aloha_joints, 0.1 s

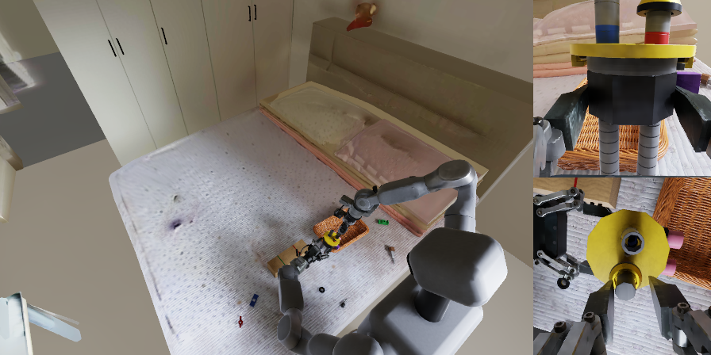R joints 66 42 -124 105 133 -38 12, 456 -234 245, 12 19 -97, 33 -93 -14, 32. L joints 23 -82 34 -44 -35 -35 49, 481 -206 166, 6 -100 -1, -99 -5 -13, 64. Camera 41 520 1495, 56 -40 -73, -58 -81 0
[0.410, -1.424, 0.599, -0.777, -0.619, -0.618, 0.854, 0.73, 1.152, 0.726, -2.166, 1.833, 2.324, -0.658, 0.211, 0.37]

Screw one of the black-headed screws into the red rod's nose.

[0.410, -1.424, 0.599, -0.777, -0.619, -0.618, 0.854, 0.50, 1.159, 0.736, -2.179, 1.832, 1.768, -0.659, -0.164, 0.37]
